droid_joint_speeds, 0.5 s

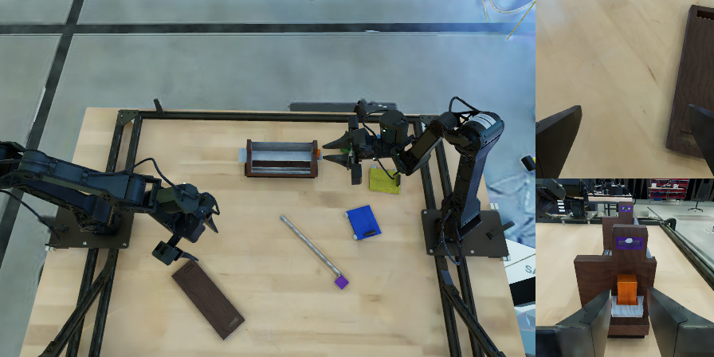R joints -52 112 25 69 -51 -17, 207 -138 81, 1 98 -21, 100 -1 4, 27. L joints -2 66 29 -18 16 25, -61 187 81, -31 -53 -79, -85 53 -2, 79. Camera -311 15 1023, 42 1 -91, 2 -100 0

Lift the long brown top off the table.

[0.05, -0.75, -0.13, -1.24, 0.07, -0.32, 0.73, -0.55, 0.16, -0.32, 0.72, 0.02, -0.19, 0.00]
